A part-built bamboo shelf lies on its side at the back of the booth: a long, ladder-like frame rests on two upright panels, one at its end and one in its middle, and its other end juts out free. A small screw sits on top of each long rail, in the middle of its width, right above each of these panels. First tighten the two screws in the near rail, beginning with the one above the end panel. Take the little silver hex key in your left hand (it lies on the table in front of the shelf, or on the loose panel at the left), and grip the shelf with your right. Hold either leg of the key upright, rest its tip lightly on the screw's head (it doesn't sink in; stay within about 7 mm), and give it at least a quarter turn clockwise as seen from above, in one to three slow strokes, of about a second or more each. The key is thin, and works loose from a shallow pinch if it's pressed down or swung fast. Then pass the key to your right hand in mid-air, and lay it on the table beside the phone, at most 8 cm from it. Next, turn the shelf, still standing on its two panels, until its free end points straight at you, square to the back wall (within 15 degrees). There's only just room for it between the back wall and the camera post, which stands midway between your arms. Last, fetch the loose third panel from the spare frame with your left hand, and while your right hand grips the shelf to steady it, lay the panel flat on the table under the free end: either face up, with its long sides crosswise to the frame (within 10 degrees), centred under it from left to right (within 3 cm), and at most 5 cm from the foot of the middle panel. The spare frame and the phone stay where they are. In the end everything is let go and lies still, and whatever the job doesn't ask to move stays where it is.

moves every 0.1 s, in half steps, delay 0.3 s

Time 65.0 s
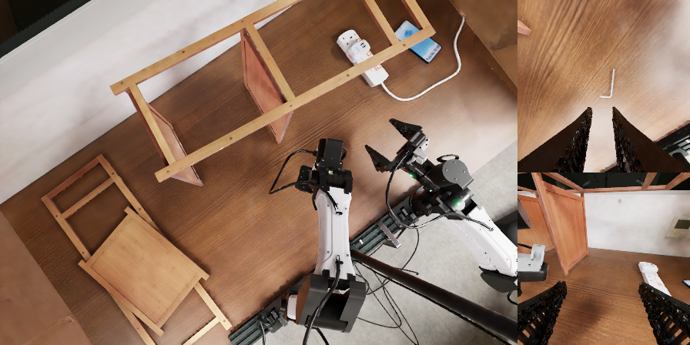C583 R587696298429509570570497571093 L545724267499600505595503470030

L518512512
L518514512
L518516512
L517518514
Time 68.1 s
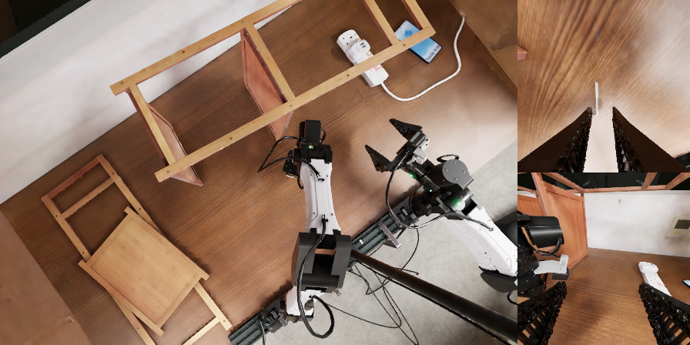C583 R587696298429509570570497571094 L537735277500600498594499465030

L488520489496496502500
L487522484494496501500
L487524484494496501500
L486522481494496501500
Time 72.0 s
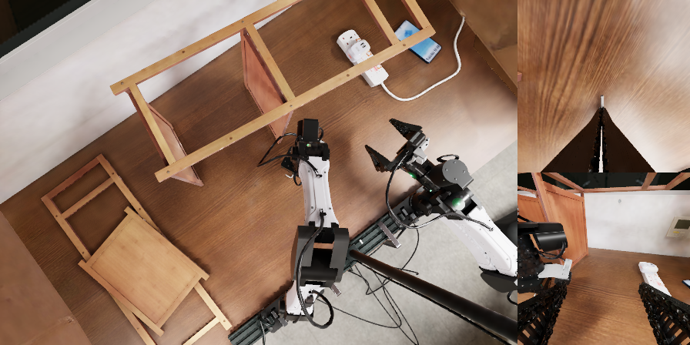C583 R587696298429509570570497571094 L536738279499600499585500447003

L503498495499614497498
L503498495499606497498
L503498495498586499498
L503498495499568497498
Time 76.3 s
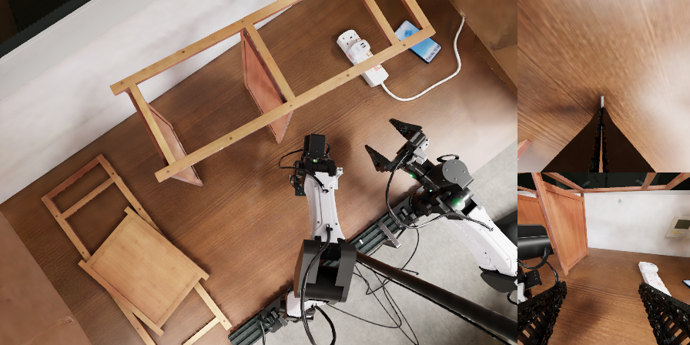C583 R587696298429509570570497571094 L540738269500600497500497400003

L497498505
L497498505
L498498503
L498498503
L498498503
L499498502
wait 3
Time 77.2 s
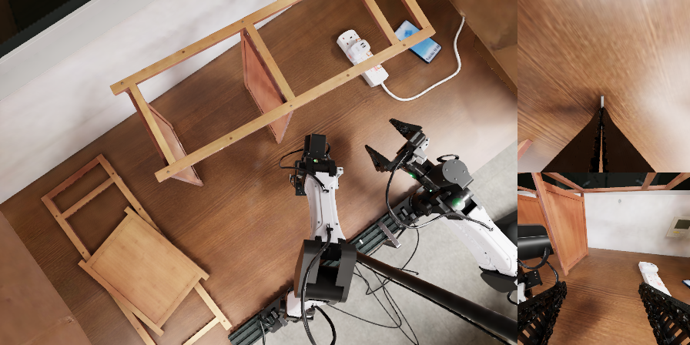C583 R587696298429509570570497571094 L540738269500600498500498400003

L499498502500500500528
L499498502500500500528
L499498502500500500517
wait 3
L502488501
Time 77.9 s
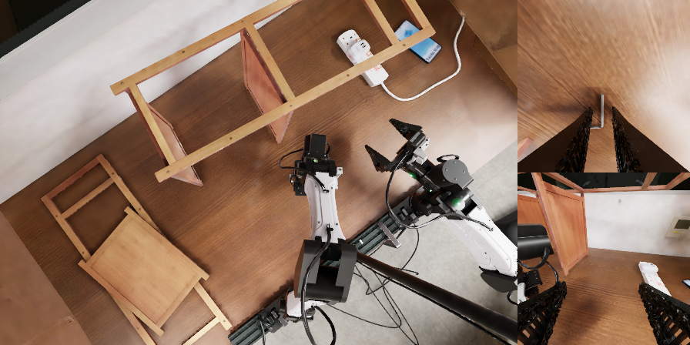C583 R587696298429509570570497571094 L540738269499600498500498400029

L502480501501502496500
L493468503502498489500
L485454504502494482500
L480450508504482476500
L478452514507472476500
L492462516505448482500
L504472515502424487500
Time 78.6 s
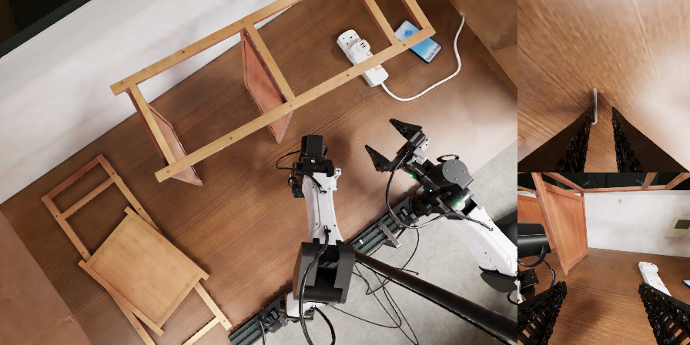C583 R587696298429509570570497571094 L538737267502600495503495400029

L509476516497392491500
L507476514493366493500
L506476516492350494500
L504476515491342496500
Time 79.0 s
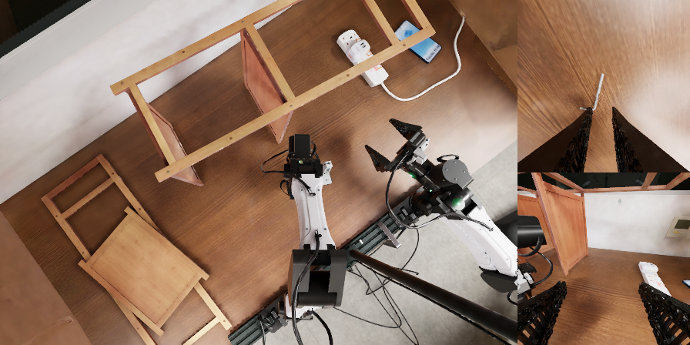C583 R587696298429509570570497571094 L535734267508600495528493404029

L503478514489338498500
L502478516488336497500
L502478516488336497500
L502478516489334498500
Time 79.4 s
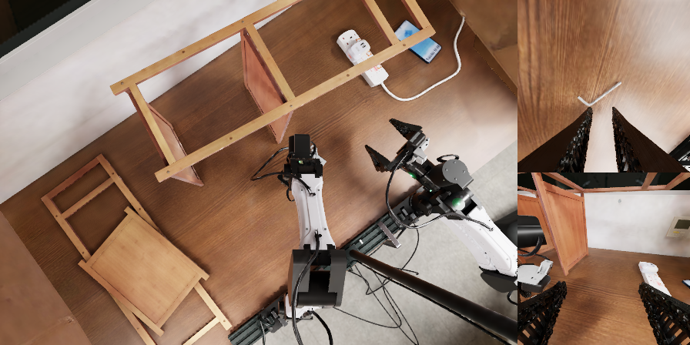C583 R587696298429509570570497571094 L536734267510599496583490445029

L502478516488334499500
L500478514488334499500
L500478514489346498500
L500478514491358499500
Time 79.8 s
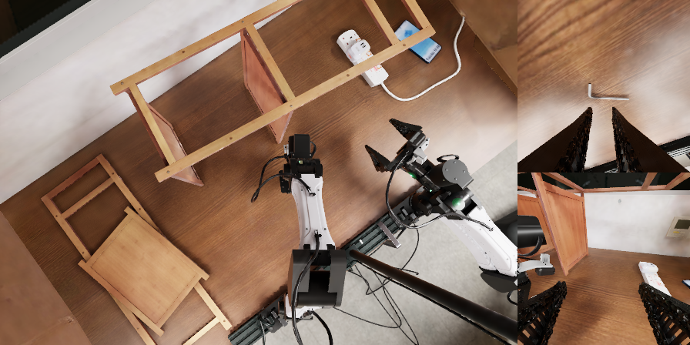C583 R587696298429509570570497571094 L536734266510599496597491521029

L500480514494386498500
L500484514497408498500
L500492514499426497500
L498500513499434497500
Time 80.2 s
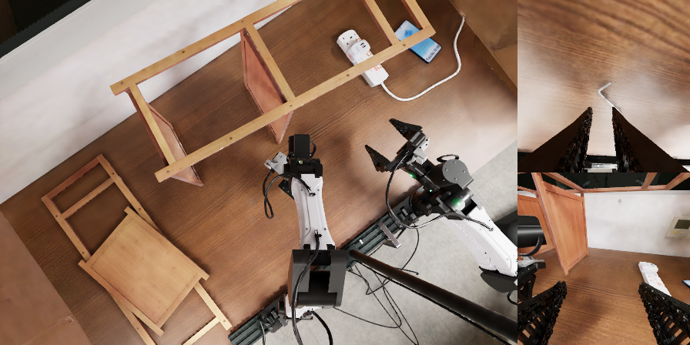C583 R587696298429509570570497571094 L536734266510599496559497581029

L497506508498442499500
L497514501495446497500
L498518496494458498500
L498520496495466497500
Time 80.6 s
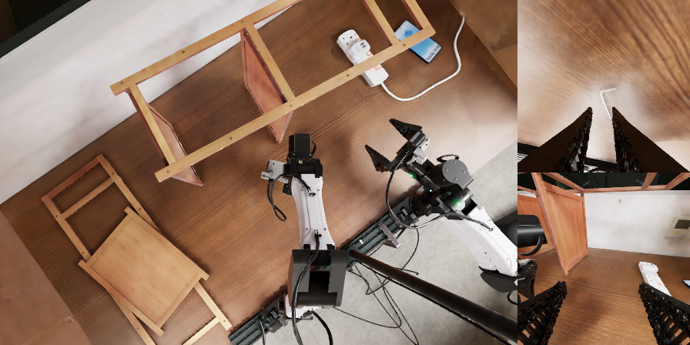C583 R587696298429509570570497571094 L537734268511599498525499597029

L497518493495476497500
L497522493494484498500
L497522493494490498500
L497524493494494498500
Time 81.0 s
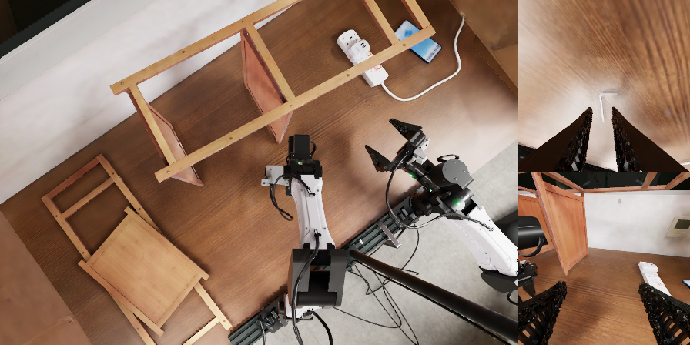C583 R587696298429509570570497571094 L537736269511599501506499600029

L497528491494496498500
L497526491494498498500
L496524488492498497500
L497520491492498497500
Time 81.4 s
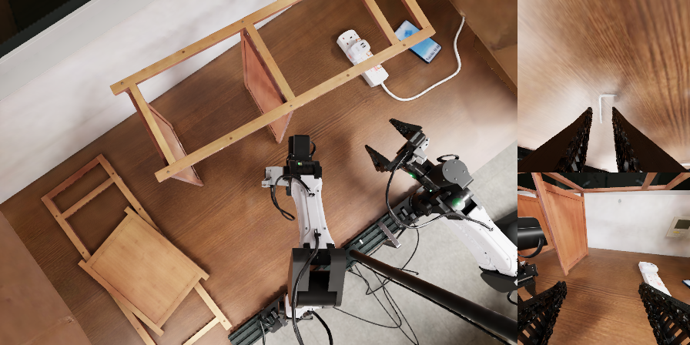C583 R587696298429509570570497571094 L537736269511599502502498600029

L497520491492498497500
L497520491492498497500
L497518491494498498500
L497514493
L499508494
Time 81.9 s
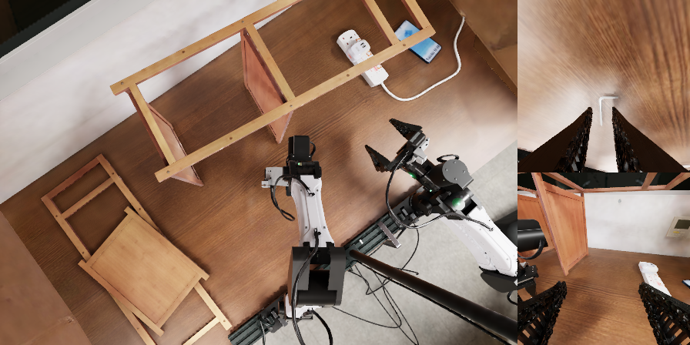C583 R587696298429509570570497571094 L537737269511599501502499600029

L499508494
L499508494
L499508494
L499508494
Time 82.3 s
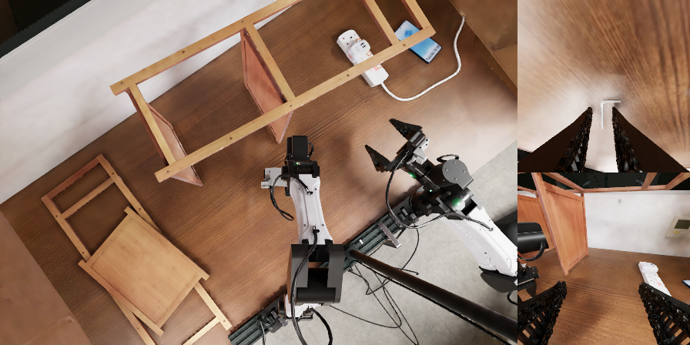C583 R587696298429509570570497571094 L537738269512599500501500600029

L499508494
L499506494
L499506494
L499506494
L499506494
L499506494497500501470
L499506494497500501470
L499506494497500501492
L501506496
L501504496
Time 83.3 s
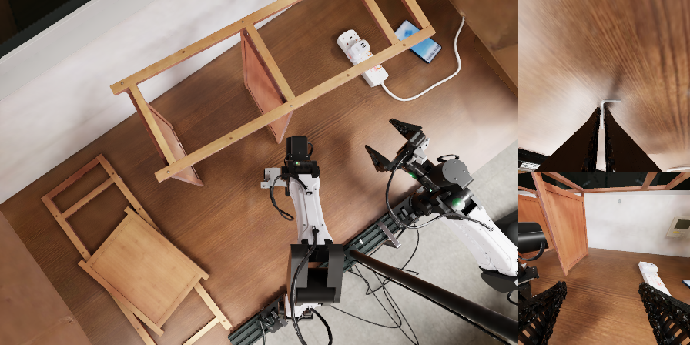C583 R587696298429509570570497571094 L537738269512599500501500600006

L501506496
L501504496
L501504496
L501506496
L499504497
L501504496
L499504497
L499506497
L499504497
L499504497
R500500500500500500463 L497500498499502502498
R500500500500500500463 L496494499499502504498
R500500500500500500483 L490470501505510511498
L484446502509516518498
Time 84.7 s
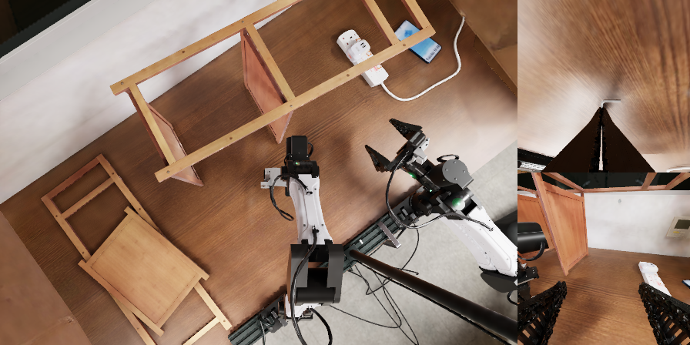C583 R587696298429509570570497571084 L537738269513599500501500600003

L476418500514524529498
L468392512525528534498
L474386524532526531498
L470378523535526531498
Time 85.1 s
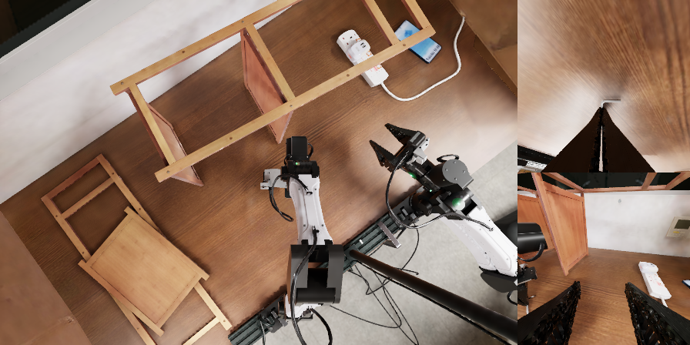C583 R587696298429509570570497571057 L535738266510599496503503600003

R502502501 L464378517531526533498
R503502502500502500500 L467384514529524532498
R499504504497504501500 L464380514531522533498
R498508506494506498500 L462374513532522536498
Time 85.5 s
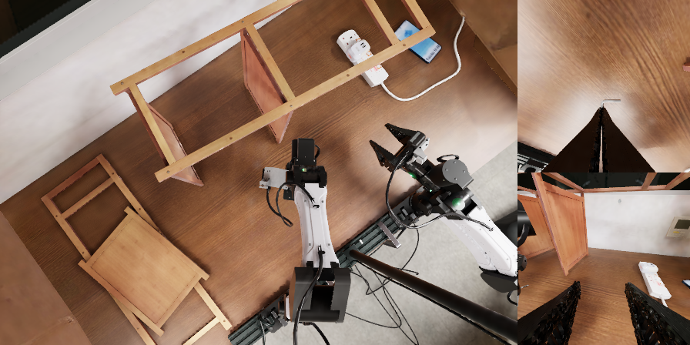C583 R587696298429509570570497571057 L531727266496600503514497599003

R497510508492508497500 L461376512531520533498
R479512505489506498500 L461370512532520536498
R462506503487506501500 L457366510530518537498
R456514502482506498500 L458364513530518537498
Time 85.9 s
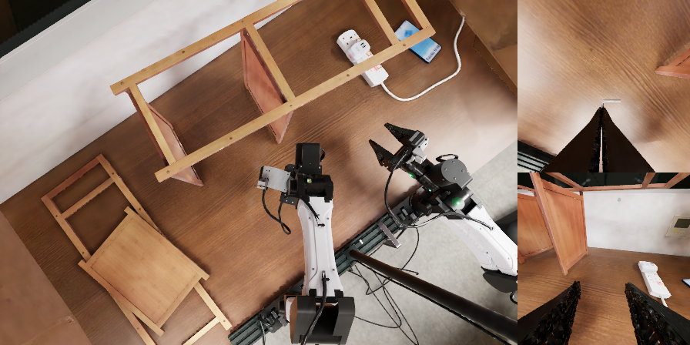C583 R587697298430511570571497571057 L526716265484598512524492597003

R448510502483510496500 L457358514533516537498
R438492502488512499500 L455354513532514538498
R433482503492512502500 L456352509532514538498
R432484505493518503500 L455350506531512540498
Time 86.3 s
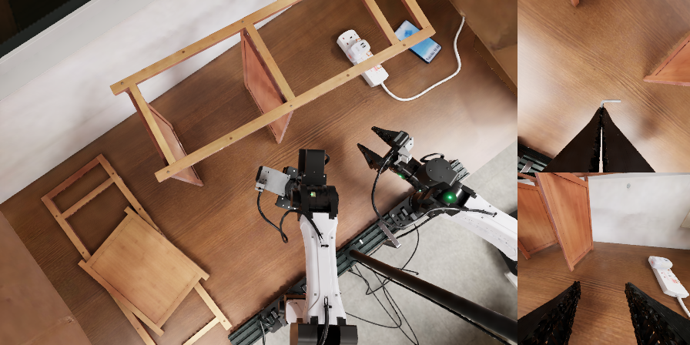C583 R580701296428517567568500573057 L521707264472594518531491595003

R430482504495520504500 L454348500531510540498
R427482501495522504500 L451348498530508542498
R427484504498528503500 L450346495528506541498
R423478506503530507500 L449344490527504542498
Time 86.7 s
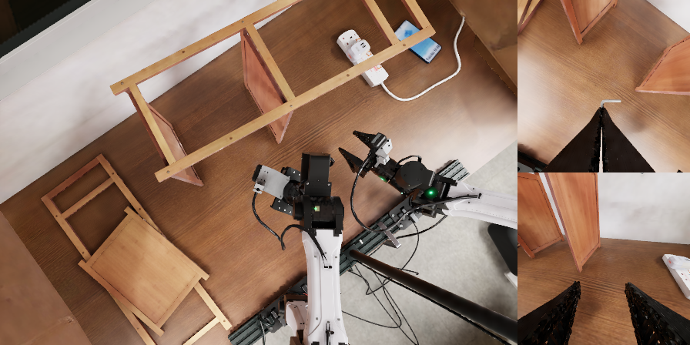C583 R568702294428524565567502574057 L515695264460588526538490592003

R423480506503532507500 L450344488527502542498
R454480510503526507500 L463370487524502533498
R453482512504528508500 L461370483522498532498
R445488511506530506500 L456364480521496533498
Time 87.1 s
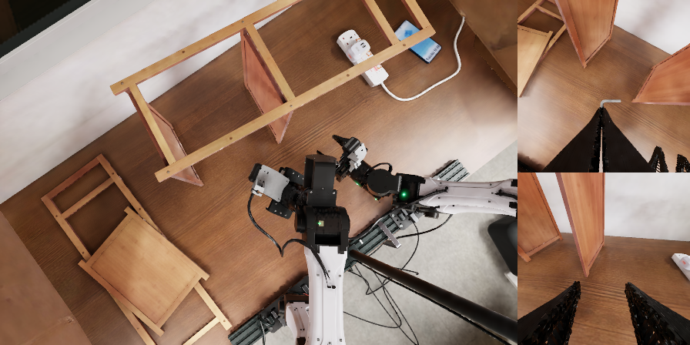C583 R551704292434529570573500569057 L508680264446577534544492589003

R425494508507530504500 L448350477523494537498
R452490507506524506500 L458374477522494532498
R458494515504520505500 L455374470519492532498
R454502522503518502500 L451366469520490535498
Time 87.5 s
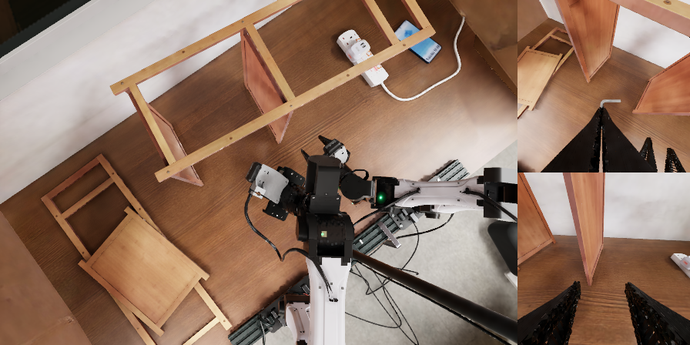C583 R541705292442528577579498561057 L503669264436568537545494589003

R438508524504516501500 L443352469522486536498
R446510534503512499500 L439354466520482538498
R455510542503508499500 L436358467518478538498
R465506542 L442376468513480535498
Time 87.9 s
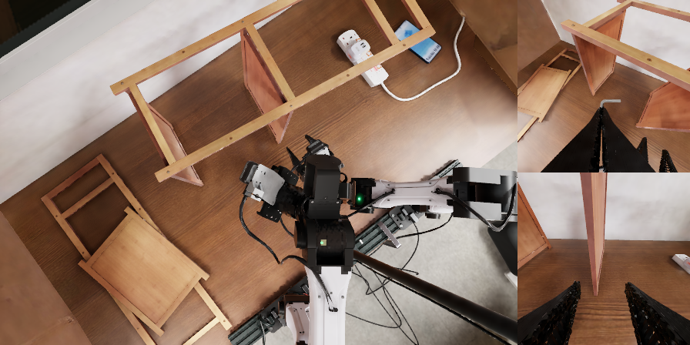C583 R532706294448527581584497555057 L497659264427558536543498590003

R467506543 L435384471510476536498
R467506543 L431388470510470536498
R471502536 L441398470510474531498
R477500528502500501500 L438404470508470532498
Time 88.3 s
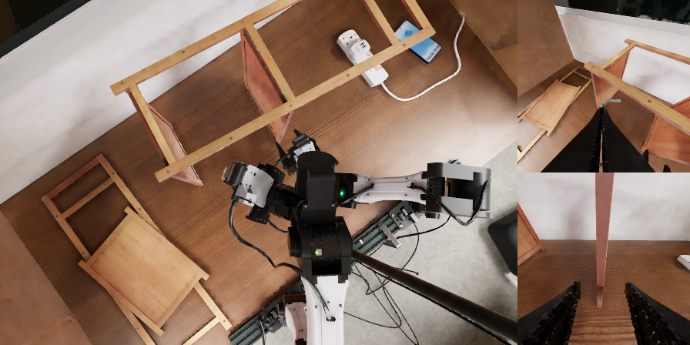C583 R525709299452527584586496551057 L488645262416545532535500594003

R479498520 L430404472508466532498
R482496517 L442414471508470527498
R487496513 L443426481504470527498
R487494508 L442428493505468528498
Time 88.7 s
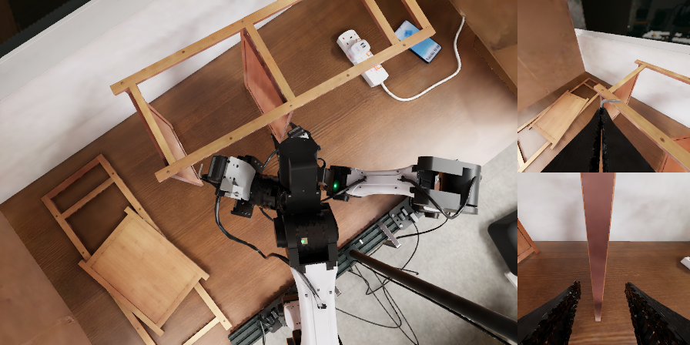C583 R523710305452526584586496550057 L478638263408533520523503597003

R488494504 L448432492505472525498
R488494504 L463454490503476521498
R489494505 L476460486505482518498
R489496505 L481462485509484516498
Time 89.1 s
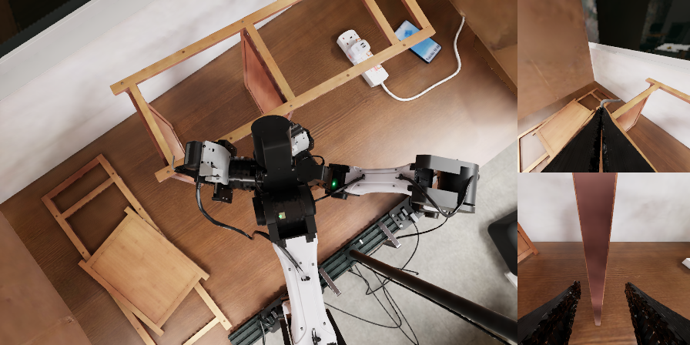C583 R522710306452526584586496550057 L467635267403523506508506600003

R492496504 L483470482506486513498
R495500504 L487480484502488511498
L493476481500490507498
L498476477501492506498
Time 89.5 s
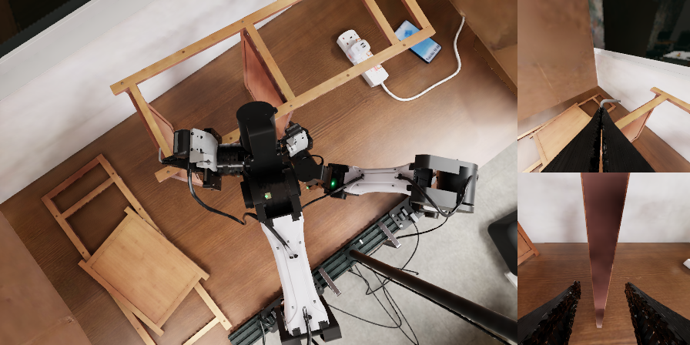C583 R521710306452526584586496550057 L462636270401517499500504600003

L500472478507494507498
L500468478512494508498
L502472475508494506498
L502468475511496505498
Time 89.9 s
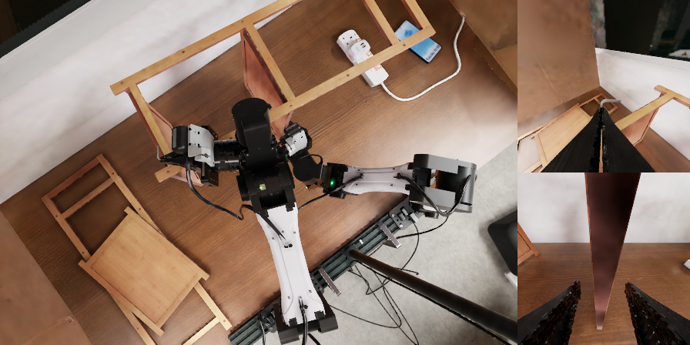C583 R521710306452526584586496550057 L460639271401515497498507600003

L502466475511496505498
L502462475511496505498
L503458473513496506498
L503458473513496506498
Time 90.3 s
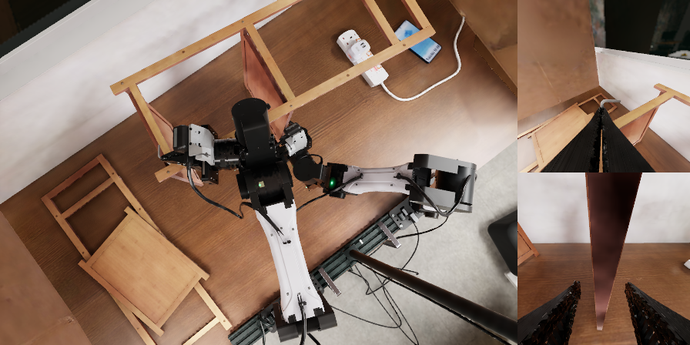C583 R521710306452526584586496550057 L460642272401515496497506600003

L503458473511496505498
L503458473509498504498
L503458473509498504498
L504460476509498504498
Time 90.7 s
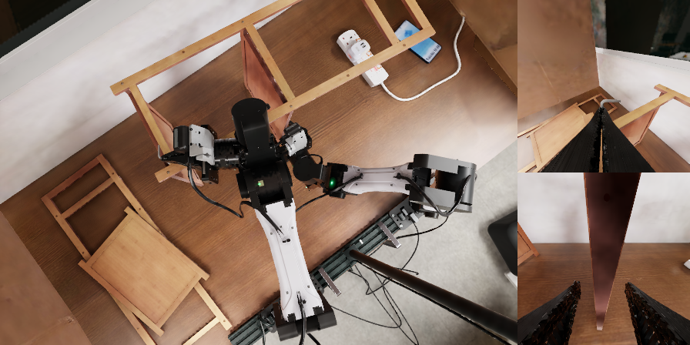C583 R521710306452526584586496550057 L459642272401514496496505600003

L504468483508498503498
L503482492
L501490498
L500490500
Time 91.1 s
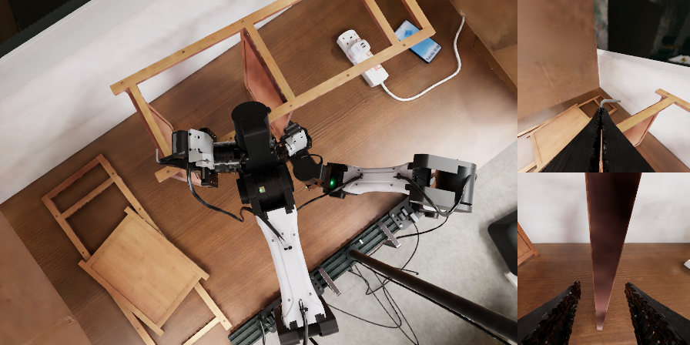C583 R521710306452526584586496550057 L460639270401514496496503600003

L500494500
hold
hold
hold
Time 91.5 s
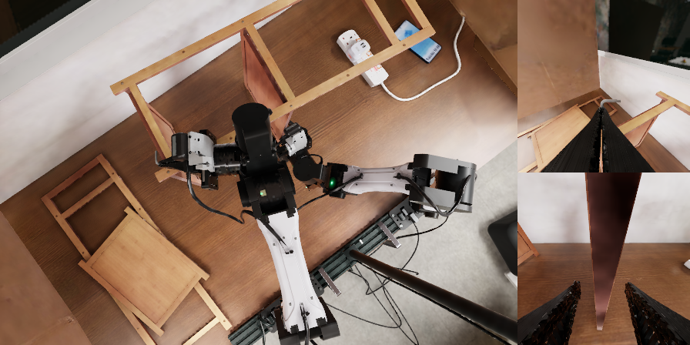C583 R521710306452526584586496550057 L460637269401513495495501600003

R501500498499502502460
R500500500499502502460
R500498500499500502465
R501500498500500500482
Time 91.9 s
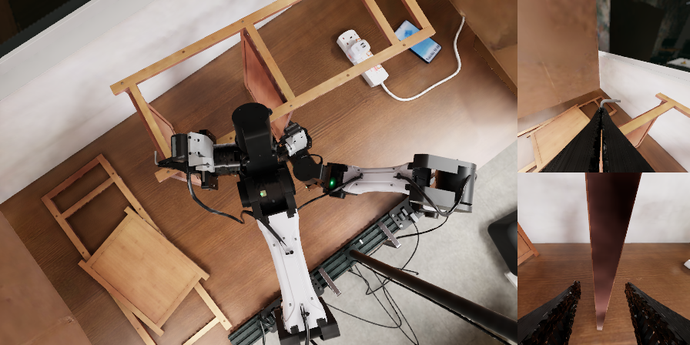C583 R521710306452526584586496550047 L460637269401513495495501600003

R503502499501500498491
R503502499501500498491
R503502499501500496491
hold
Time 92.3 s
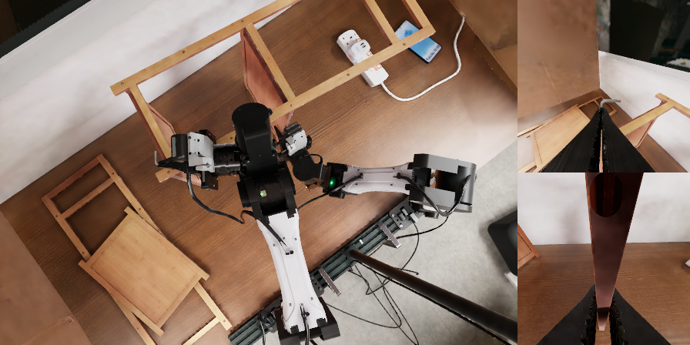C583 R520710307452525584586498550010 L460636269401513495495500600003

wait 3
L500512500496504499498
L501524496494506498498
L499534490489506498498
L500530486492506497498
L500520486495506497498
L501516488497506498498
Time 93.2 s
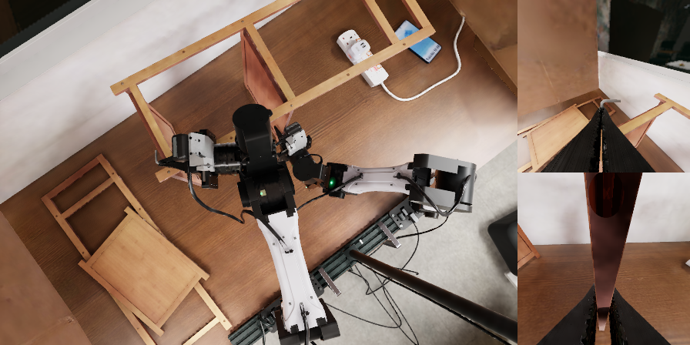C583 R520710307452525584587498550010 L460638269401512495495499600003

L500516493497508498498
L499520494495508497498
L501518496492508497498
L501516498491510496498
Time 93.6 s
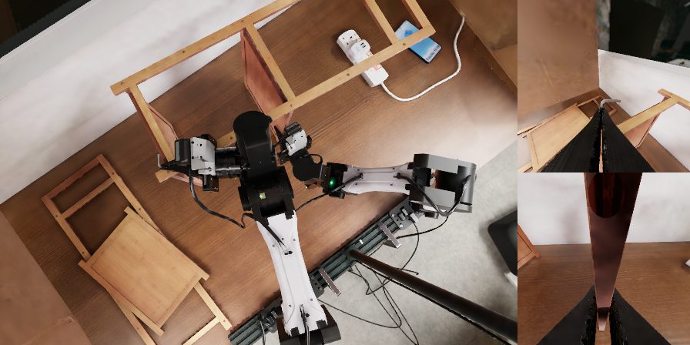C583 R520710307452525584587498550010 L460641268401512496496500600003

L500518500489514495498
L501520503487520494498
L501522506487526494498
L501524510487532494498
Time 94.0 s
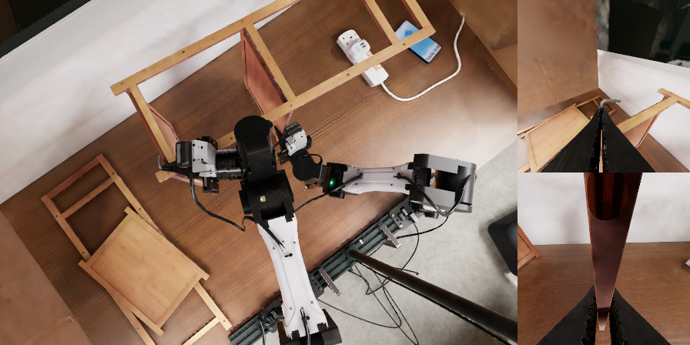C583 R520710307452525584587498550010 L460642268401511497497499600003

L504524512487538494498
L504524515486542496498
L506522516488546497498
L507522519488548497498
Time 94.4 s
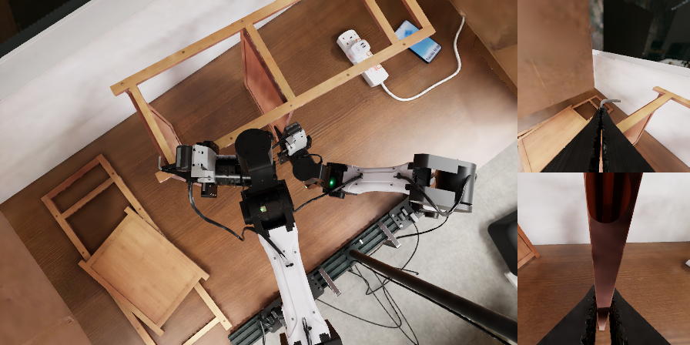C583 R520710307452526584587498550010 L460642267401512506506499600003

L509522518489550498498
L511522519491552496498
L513522521492552497498
L514520522492552497498
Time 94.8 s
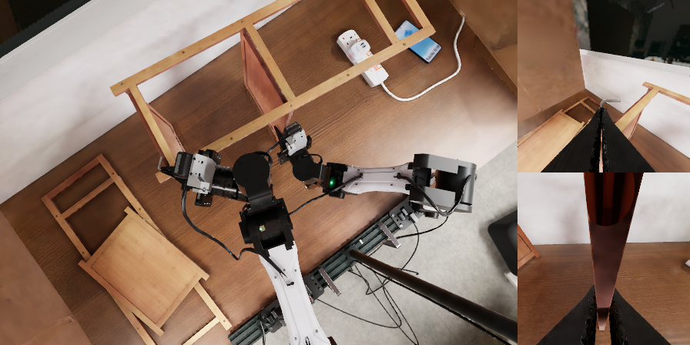C583 R520710307452526584587498550010 L459642267403512523523499597003

L517520521493552500498
L520520521493554500498
L521520519493554500498
L523520520493554500498
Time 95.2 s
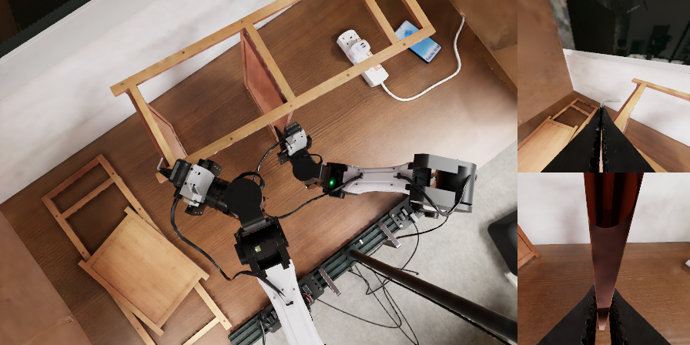C583 R520710307452526584587498550010 L459642267410513541541498591003

L525520519494554501498
L525518519496554499498
L528518519496554499498
L529518517496554499498
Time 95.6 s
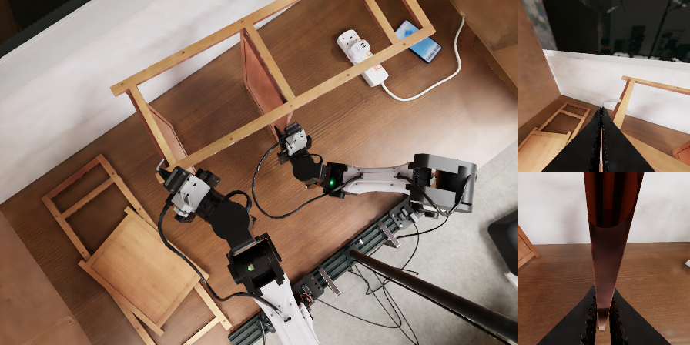C583 R520710307452526584586498550010 L458642267419513558558498581003

L533518515494554501498
L534516513496556502498
L535514512496556502498
L535514512496554502498
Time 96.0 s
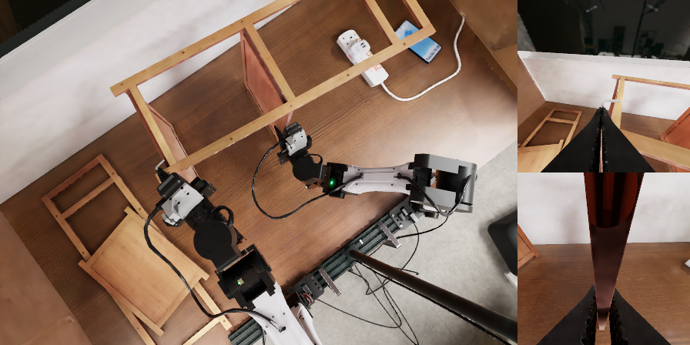C583 R520710307452526584586498550010 L458642267432513572573498569003

L535512512497554501498
L534510511497554501498
L530506513499554502498
L527504513498554503498
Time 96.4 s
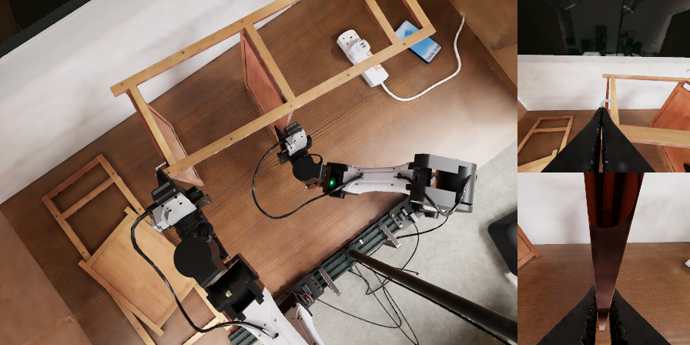C583 R520710307452526584586498550010 L458642267448513584585498553003

L527504513498554503498
L527502511499554504498
L528502509501552503498
L527502506501552503498
